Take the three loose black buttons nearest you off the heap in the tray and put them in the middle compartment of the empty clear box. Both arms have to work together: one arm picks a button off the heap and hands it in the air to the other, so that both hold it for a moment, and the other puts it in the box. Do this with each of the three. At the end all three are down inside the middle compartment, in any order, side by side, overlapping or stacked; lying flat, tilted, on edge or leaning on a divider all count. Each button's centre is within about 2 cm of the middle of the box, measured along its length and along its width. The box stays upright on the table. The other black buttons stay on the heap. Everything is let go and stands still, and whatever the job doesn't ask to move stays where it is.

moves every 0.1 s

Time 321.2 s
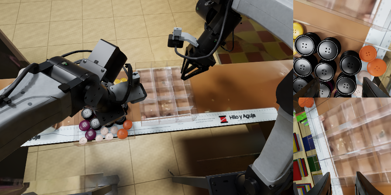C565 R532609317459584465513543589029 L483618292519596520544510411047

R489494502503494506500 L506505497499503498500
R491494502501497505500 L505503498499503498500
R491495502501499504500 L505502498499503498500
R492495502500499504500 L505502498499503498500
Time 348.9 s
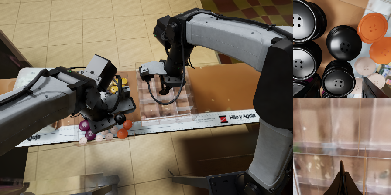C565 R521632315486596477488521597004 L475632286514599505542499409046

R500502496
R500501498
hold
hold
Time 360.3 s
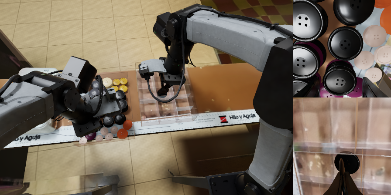C565 R520630316486596478488521597004 L465631284514599506544499410046

R502506495 L500503498
R501505496 L500503498
R500503498 L500503497
L500503497
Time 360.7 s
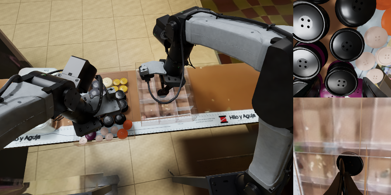C565 R521631315487596476488522597004 L465631285514599506544500410046

L499503497
L499502497
L499501498
hold
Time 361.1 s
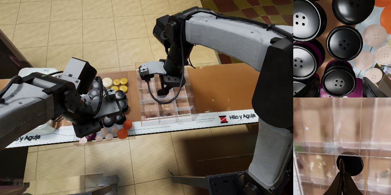C565 R521631315487596476488522597004 L465632284514599506544499410046

hold
hold
R500500499500500500514 L499500501500500500481
R500500499500500500511 L499500502500500500481
R500499500500500500507 L499500502500500500490
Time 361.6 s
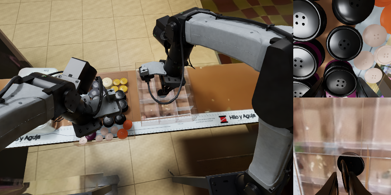C565 R521631315487596476488523597014 L465632284514599506544499410034

L500500502500501500494
R499496501 L500500502500501500494
R499494502502500501500 L500500502500501500494
R498489503503500502500 L500497503501500500504
R498484503504500503500 L500495504502500499500
R497475504507500504500 L501489506505500499500
R496467505509500506500 L501483507507500498500
R496462505505503507500 L503476508511499497500
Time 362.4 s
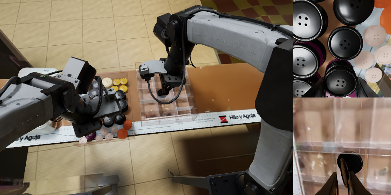C565 R520629315485597478488520597014 L465630284514599508544501410034

R496462503500506508500 L505471508512498496500
R490458500492512511514 L516466512517495493500
R483451499487517515514 L526463516521492491500
R477451498483522518507 L537464517523489489500
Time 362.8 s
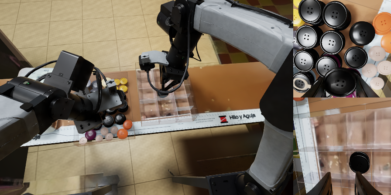C565 R517617313475592471496529596028 L471620290521593530546517413034

R472456494480524518500 L539469515521487488500
R467463488477524518500 L540475515520485488500
R464465486475525518500 L538478516519484489500
R465470486474525518500 L533481514520484489500
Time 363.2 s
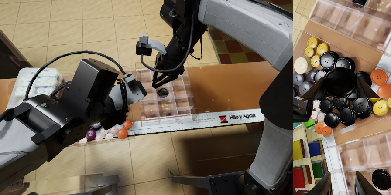C565 R508608309454579460511550586028 L488611296531578554556531423034

R466474485473525517500 L527484514520483489500
R475481487477521514500 L515491510515485492500
R483481488481516512500 L507494507511487494500
R490478492489510509500 L499499504506490497500
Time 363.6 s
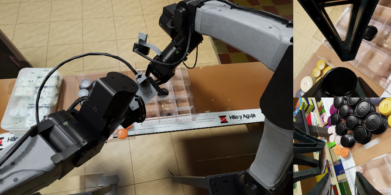C565 R501609305438564455521570569028 L496607300532564570567537436034

R494476495495506507500 L497501501503493499500
R497476498500503506500 L496501501501495500500
R498479498502502505500 L498500500501497500500
R499481499503501504500
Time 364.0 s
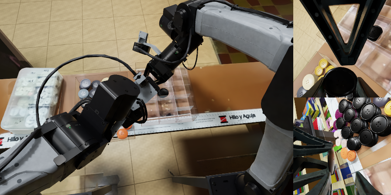C565 R500608305435560454522573565028 L495608300529563572569538439034

R500482499503501504500
R500484499503501504500
R500490500
R500498500
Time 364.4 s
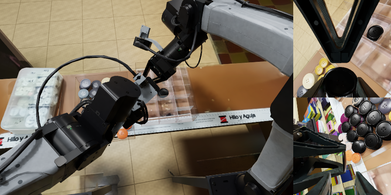C565 R500603304432559457519572567028 L495608300528563573570539440034

R501502501
R501502501
R501502501
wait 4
R497504499
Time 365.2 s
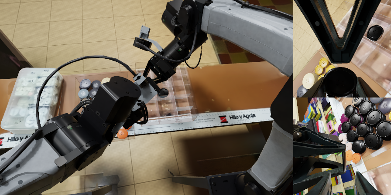C565 R500603304432559457519572567028 L495608300528563573570539440034

R494506497
R492509495
R488510491
R488509489
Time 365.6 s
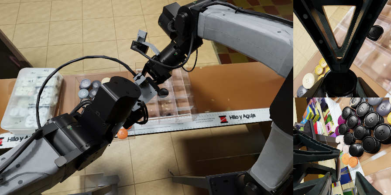C565 R497607304431559457519571568028 L495608300528563573570539440034

R490506490
R493503493
R495500495
R497498495499500499473
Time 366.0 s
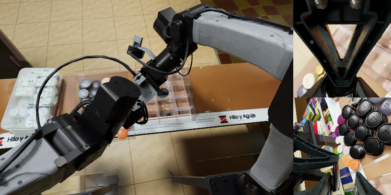C565 R495609302432558456520572566019 L495608300528562573570539440034

R498497496500499499473
R499498498501499499491
L502499500
L502499500
L502499500
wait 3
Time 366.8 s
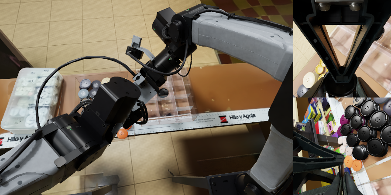C565 R495608301432558456519572567004 L494608300527562573571539441034

hold
hold
hold
L501499501500500500514
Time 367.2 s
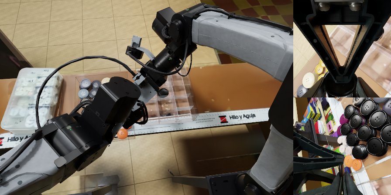C565 R495608301432559456519572567004 L495608300528562573571538441036

L500499501500500500513
L500499501500500500508
R498498500 L499499502
R498498500 L499499502
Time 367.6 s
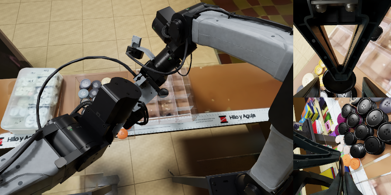C565 R495609302433561457521571567004 L495608300528562573570539440046

R498498499 L499499502
R501497501 L498497499
R504495502 L497495497
R514492509504495499498 L491488491
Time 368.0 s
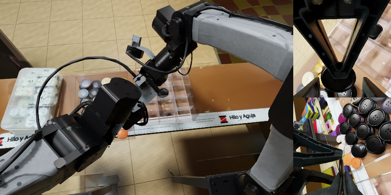C565 R496607301434561456521572566004 L494608299527563572570539440046

R522492515509490496498 L487481486
R532501526517484493498 L480475483
R541517531521480489498 L475475482
R544532531523477486498 L471476483
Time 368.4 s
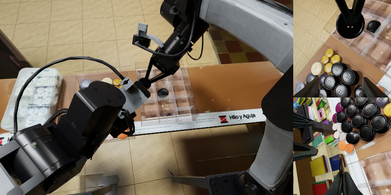C565 R504602306444571456516561578004 L488600293528563573570539440046

R545539530524475484498 L467479485
R541542525523474483498 L466480487
R537543521522474481498 L468480488
R529541516521476481498 L473481490
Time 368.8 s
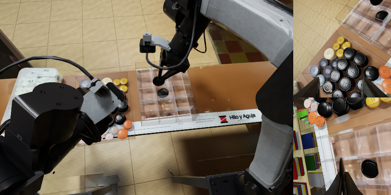C565 R515610314465587466503538593004 L476594288526563573571539442046

R523540512520477481498 L478482492
R518535503513481483498 L486488494
R515526499509486487498 L492492496
R512517500505491491498 L496495498
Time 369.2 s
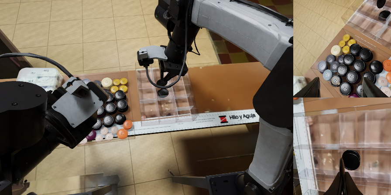C565 R518618316482595475491523597004 L470589286528561574571539441046

R511511499502495494498 L498498499
R508507498501497496498
R506506497500498497498
R505506497500498497498 L498499500
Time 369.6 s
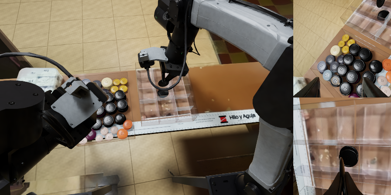C565 R519619317484596476489522597004 L470589285528562574570539440046

R505506496500498497498 L498499500
R504505497 L499499500
R502503498 L499499500
hold
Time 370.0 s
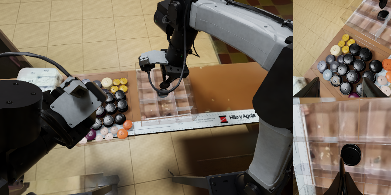C565 R520620316487596476488523597004 L470589285529562573571538440046

hold
hold
hold
hold
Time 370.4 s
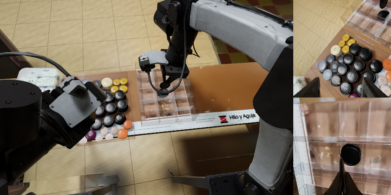C565 R520620316487596476488522597004 L470589285529562573571538440046

hold
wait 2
R501504500
R501509500
R501513500
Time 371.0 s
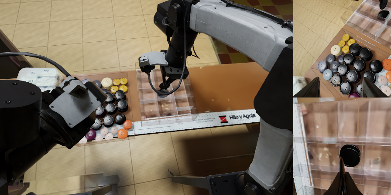C565 R520622316487596477488522597004 L470589285529562573571538441046

R501514500
R502513499
R502511499
R502510499
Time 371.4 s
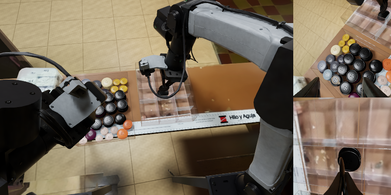C565 R520625316487596477488521597004 L470589285529562573571538441046

R501510500
R501511499
R501509499
R501508499
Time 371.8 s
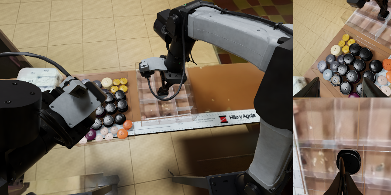C565 R520627316487596477488521597004 L470589285529562573571538441046

R501508499
R501507499
R501506499
R500505500
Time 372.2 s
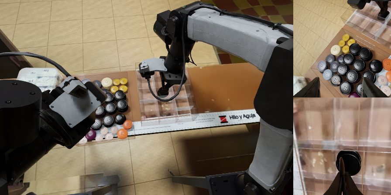C565 R520628316487596477488521597004 L470589285529562573571538441046

R500504500
R500504500
R500504500
R500504500
R500504500
R500504500
R500504500
R500504500
R500503500
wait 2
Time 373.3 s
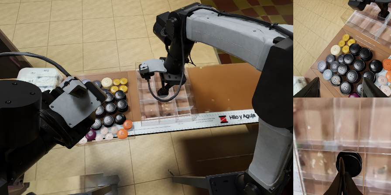C565 R521629315487596476488522597004 L470589285529562573571538441046

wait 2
R500500501500501501514
R500500501500501501511
R500500501500501501507
hold
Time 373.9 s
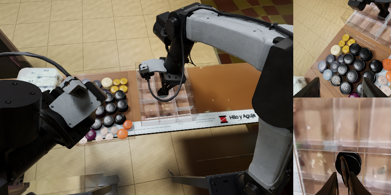C565 R520629316487596477488522597014 L470589285529562573571538441046

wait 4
R499498499
R499496499
R499490500502500501500
R499485502504500502500
R498477503506500504500
R498468503508500505500
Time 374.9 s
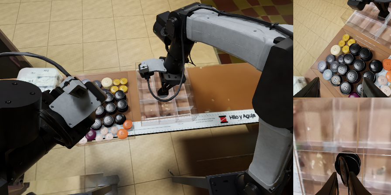C565 R520628316486596477488521597014 L470589285529562573571538441046

R501454504508500505500
R504445503506500504500
R510440506505500503514
R516439511506500504514
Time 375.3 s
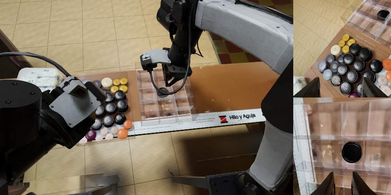C565 R522616316485596478488520597024 L470589285529562573571538441046

R518449512507500504507
R515459510507499504500
R508472505506498503500
R504479503505498502500
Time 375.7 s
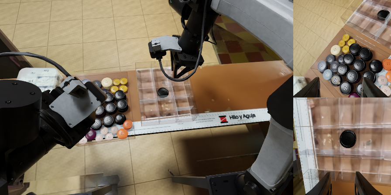C565 R526608318483597480488518598028 L470589285528562573571538441046

R503482502505499502500
R503482502504499502500
R503483502504499502500
R502483502504499502500
